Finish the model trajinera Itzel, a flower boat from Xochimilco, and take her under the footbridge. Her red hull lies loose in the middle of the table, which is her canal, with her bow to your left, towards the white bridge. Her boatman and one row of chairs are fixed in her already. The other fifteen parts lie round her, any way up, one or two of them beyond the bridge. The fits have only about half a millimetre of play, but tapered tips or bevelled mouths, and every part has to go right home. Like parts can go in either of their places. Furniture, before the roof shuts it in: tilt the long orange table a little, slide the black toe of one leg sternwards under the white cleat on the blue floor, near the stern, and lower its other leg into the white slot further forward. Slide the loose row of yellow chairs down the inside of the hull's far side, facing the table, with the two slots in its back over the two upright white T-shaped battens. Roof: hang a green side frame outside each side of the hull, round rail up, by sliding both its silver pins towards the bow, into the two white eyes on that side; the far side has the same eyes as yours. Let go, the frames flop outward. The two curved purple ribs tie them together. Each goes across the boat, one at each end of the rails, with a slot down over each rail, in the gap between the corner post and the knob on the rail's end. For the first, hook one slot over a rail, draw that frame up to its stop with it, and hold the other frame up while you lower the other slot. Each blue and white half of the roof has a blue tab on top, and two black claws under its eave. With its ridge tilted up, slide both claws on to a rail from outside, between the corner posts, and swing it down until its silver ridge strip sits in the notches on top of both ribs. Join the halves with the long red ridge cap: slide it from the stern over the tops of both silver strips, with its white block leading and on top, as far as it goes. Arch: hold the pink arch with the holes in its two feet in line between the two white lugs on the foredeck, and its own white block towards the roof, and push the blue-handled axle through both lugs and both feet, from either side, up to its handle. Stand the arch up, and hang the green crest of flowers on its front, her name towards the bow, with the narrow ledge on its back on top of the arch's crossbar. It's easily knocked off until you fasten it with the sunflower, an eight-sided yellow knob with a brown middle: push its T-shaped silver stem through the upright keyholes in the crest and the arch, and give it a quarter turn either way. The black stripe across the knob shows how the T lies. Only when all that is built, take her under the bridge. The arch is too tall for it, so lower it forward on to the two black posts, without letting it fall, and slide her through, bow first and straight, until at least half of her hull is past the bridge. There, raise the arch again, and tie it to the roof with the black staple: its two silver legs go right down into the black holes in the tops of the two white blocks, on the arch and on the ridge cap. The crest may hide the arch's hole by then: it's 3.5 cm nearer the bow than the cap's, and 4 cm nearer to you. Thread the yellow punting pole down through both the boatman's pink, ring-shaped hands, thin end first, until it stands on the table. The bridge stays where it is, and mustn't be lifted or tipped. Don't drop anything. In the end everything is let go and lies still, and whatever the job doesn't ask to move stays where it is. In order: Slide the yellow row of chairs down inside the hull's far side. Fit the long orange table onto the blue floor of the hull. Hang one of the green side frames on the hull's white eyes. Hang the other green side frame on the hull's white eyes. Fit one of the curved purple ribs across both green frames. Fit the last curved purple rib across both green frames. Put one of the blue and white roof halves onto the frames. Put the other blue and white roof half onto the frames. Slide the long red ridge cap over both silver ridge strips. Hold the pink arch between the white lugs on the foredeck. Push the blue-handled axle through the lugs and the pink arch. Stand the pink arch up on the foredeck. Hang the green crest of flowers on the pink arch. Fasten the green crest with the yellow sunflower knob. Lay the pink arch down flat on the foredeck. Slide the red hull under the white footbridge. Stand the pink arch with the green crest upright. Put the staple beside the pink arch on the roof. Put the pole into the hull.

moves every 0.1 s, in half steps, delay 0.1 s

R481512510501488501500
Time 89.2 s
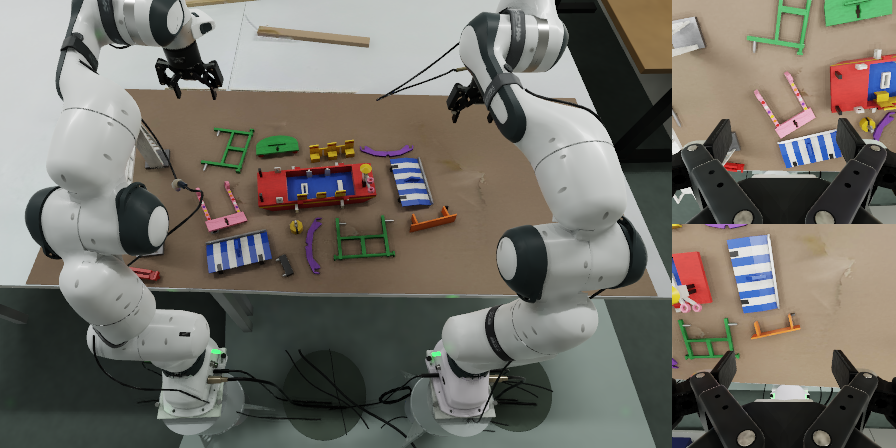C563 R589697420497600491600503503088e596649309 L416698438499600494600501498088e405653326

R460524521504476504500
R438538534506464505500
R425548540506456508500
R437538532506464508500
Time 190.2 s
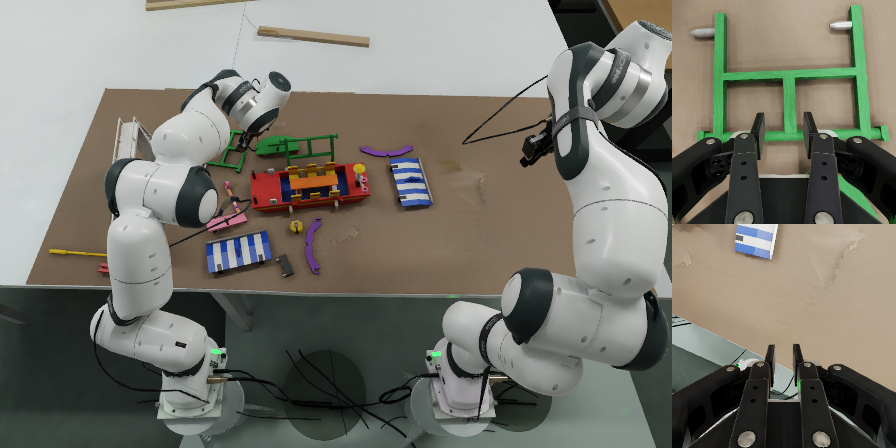C563 R619697391480598494591520537019e594648284 L425775461451587505519505598036e419672352

L498502514510494498500
L495502512507496498500
L493502507
L495500503
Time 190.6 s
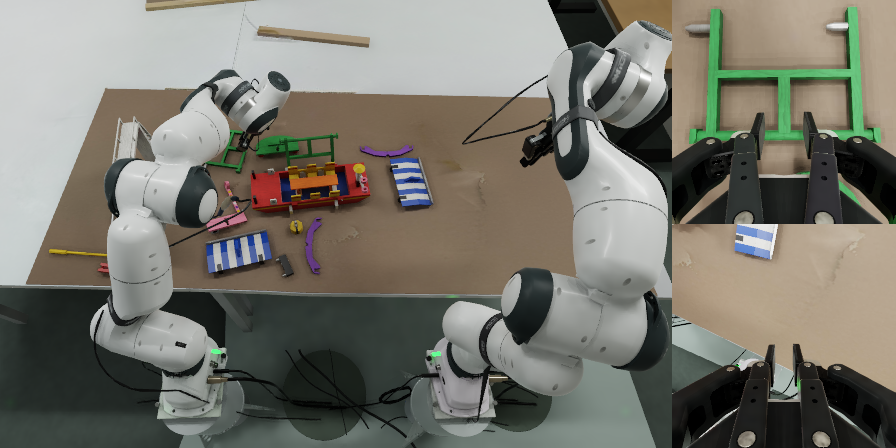C563 R619697391480598494591520537019e594648284 L425775462452588507517501599036e419672352

hold
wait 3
L493510499
L489516501
L484522500
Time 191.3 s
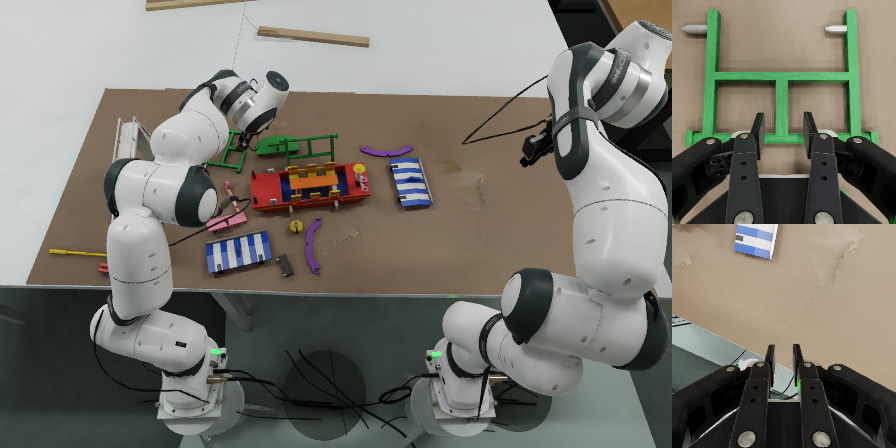C563 R619697391480598494591520537019e594648284 L425775463453588507516500599036e418673352

L486518501
L486516501
L487514499
L487514499
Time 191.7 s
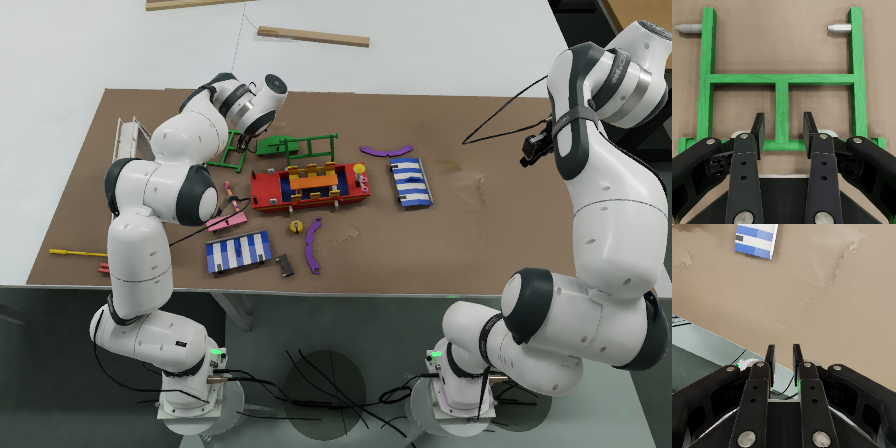C563 R619697391480598494591520537019e594648284 L423778463453588507516501599036e418673353

L489514501
L489514501
L489512501
L490508499
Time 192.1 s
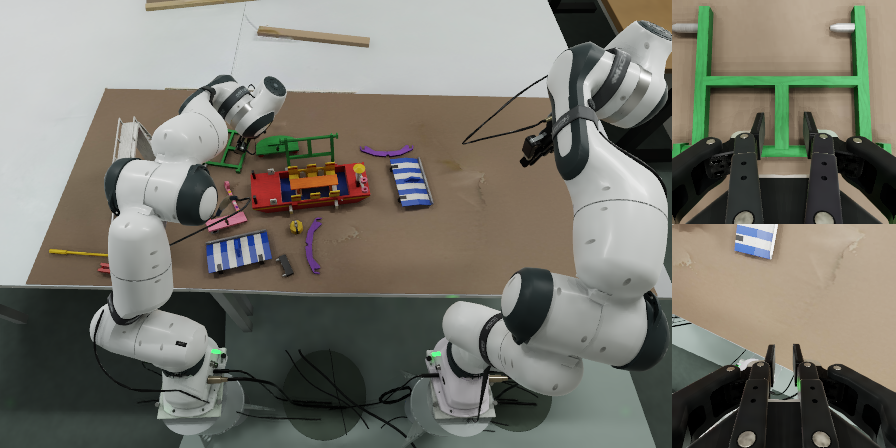C563 R619697391480598494591520537019e594648284 L422780463453588507516501599036e418674353

L493504499
L494502500
L496500499
L496500499
L496500499
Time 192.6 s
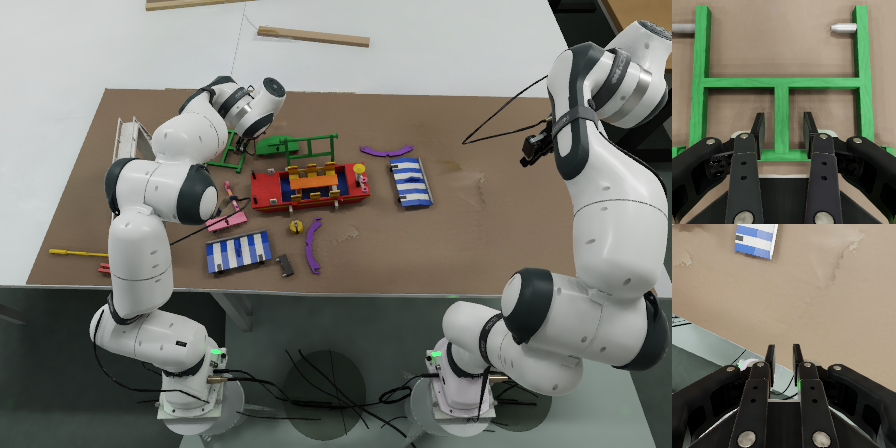C563 R619697391480598494591520537019e594648284 L422781463453588508517500599036e418674354

L496500499
L499500499500502500464
L499498499500500500464
L499498499500500500464
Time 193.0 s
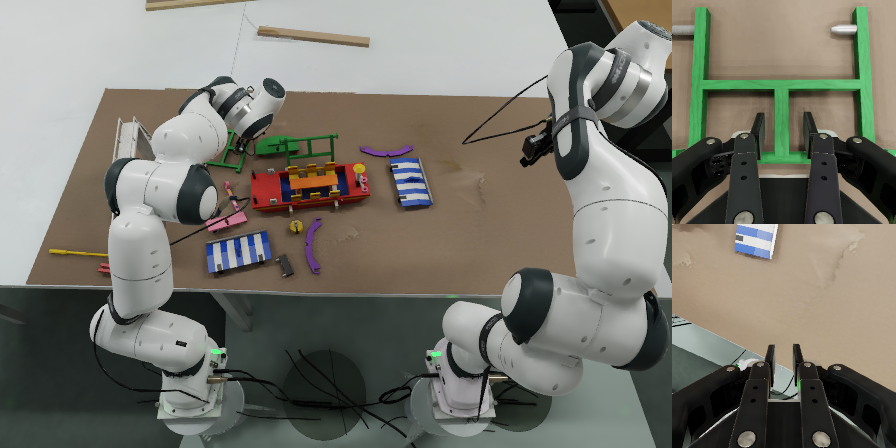C563 R619697391480598494591520537019e594648284 L421781463452588508517500599029e418674354

L499498499500500500479
L500498497500500500488
L500498497500500500488
L500498497500500500488
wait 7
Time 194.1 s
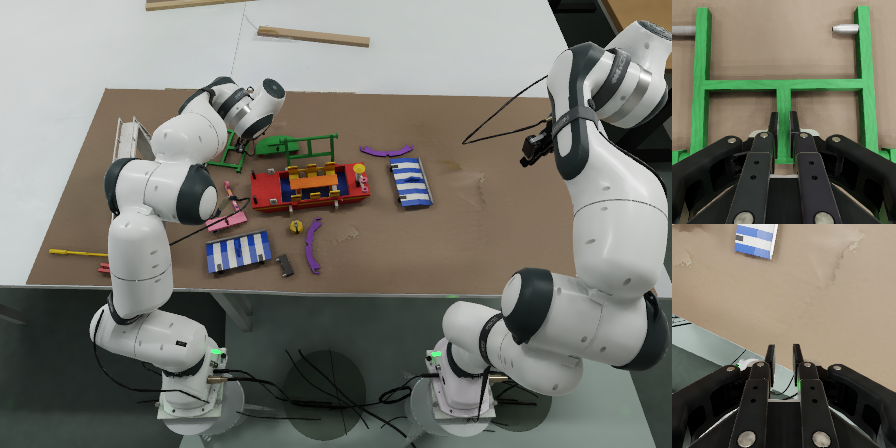C563 R619697391480598494591520537019e594648284 L421781463452588508517500599012e418674354

hold
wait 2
L500486503
L501472501
L501438501497504497490
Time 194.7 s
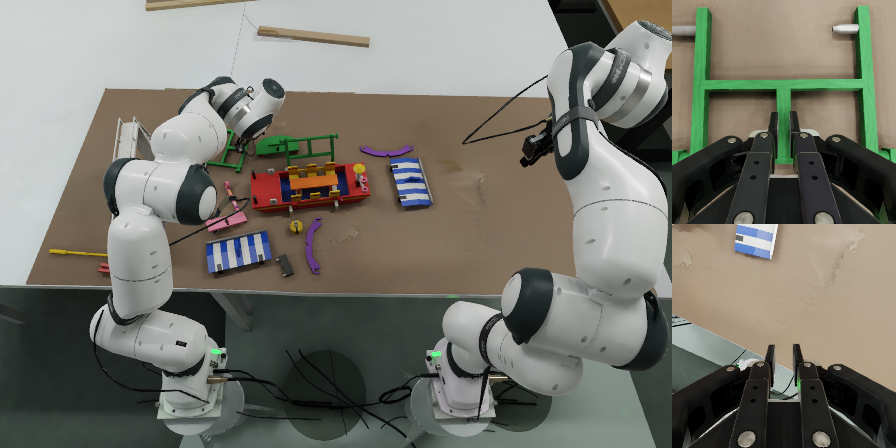C563 R619697391480598494591520537019e594648284 L421781463452588508517500599012e417673353

L500408500493506496490
L501374496485512490490
L504352493479516484490
L509342492473520479490
